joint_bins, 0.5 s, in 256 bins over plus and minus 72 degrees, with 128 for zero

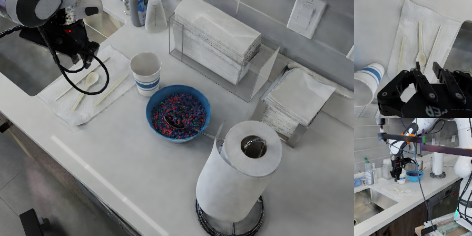R joints 13 16 14 -122 -6 137 -4, 506 254 107, -2 -2 -100, -56 83 0, 36. Camera 417 -410 825, 27 44 -85, 86 -51 1

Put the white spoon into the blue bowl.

128 128 128 128 128 127 128 103
